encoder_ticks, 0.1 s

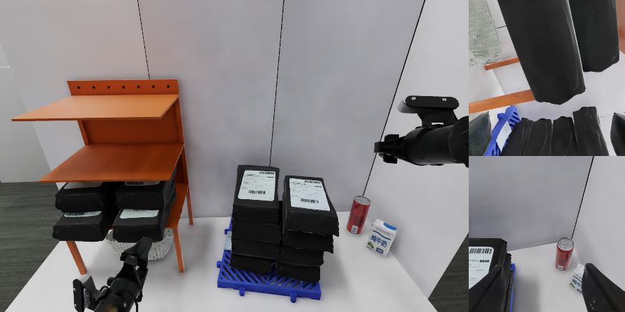R joints -11 72 -94 0 54 -1, 359 -381 461, 86 -17 -48, -19 -98 1, 55. L joints -42 79 -13 -42 -66 -56, 307 184 221, 99 -13 -6, 2 -26 96, 89. Camera -90 -22 683, 89 -2 -45, -3 -100 -1
1921,2868,973,2047,2667,2035,55,1576,2949,1896,1573,1297,1414,89

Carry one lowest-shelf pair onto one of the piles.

1922,2869,972,2044,2670,2037,55,1616,2912,1940,1616,1289,1316,90
